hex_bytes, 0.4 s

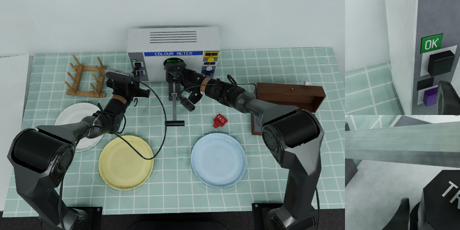R -15 735 455, -76 34 56, -42 -91 -2, 71. L -138 738 453, 28 32 90, 95 1 -30, 12. Camera 858, -2 92 38, 100 2 0

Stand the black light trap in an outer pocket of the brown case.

8008008008008008004897CB8D266B6CF69BAE1996
